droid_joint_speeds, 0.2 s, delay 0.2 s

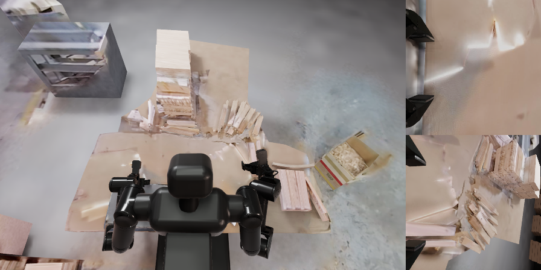R joints 27 -9 -25 -151 11 70 51, 354 -333 230, 77 22 -60, 27 -96 -1, 107. L joints 26 17 14 -129 22 84 0, 283 334 17, 37 -1 -93, -1 -100 0, 84. Camera -198 -33 1376, 53 -2 -85, 1 -100 2

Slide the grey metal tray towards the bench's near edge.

[0.00, 0.00, 0.00, 0.00, 0.00, 0.00, 0.00, 0.00, 0.33, 0.11, 0.12, -0.09, 0.38, -0.22, 0.21, 0.23]
